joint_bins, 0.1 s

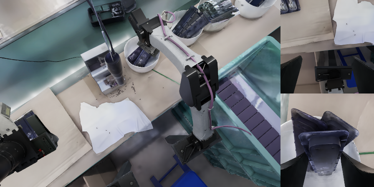R joints 2 128 113 -60 27 70, 488 -247 93, 26 -44 -86, -93 -35 -10, 56. L joints 12 86 109 -88 6 10, 273 263 302, 44 -2 -90, -1 -100 2, 87. Camera 153 0 759, 23 -13 -96, -50 -87 0

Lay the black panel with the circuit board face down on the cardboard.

128 129 130 126 128 128 129 128 128 128 128 128 128 255
